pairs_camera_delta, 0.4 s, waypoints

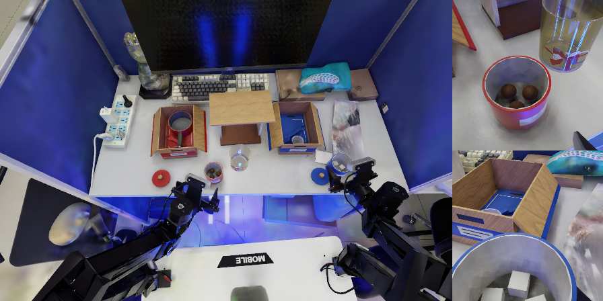R 385 54 777, -29 -67 69, 95 -28 13, 70. L -75 121 789, 37 -53 76, 91 37 -19, 86. Camera 833, -2 -44 -90

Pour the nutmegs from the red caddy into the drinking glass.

R: position x=-1 y=-2 z=-3 rotation rx=+0.6 ry=+0.0 rz=-0.9 grip=-14 | L: position x=+0 y=+0 z=+0 rotation rx=-0.1 ry=+0.0 rz=+0.1
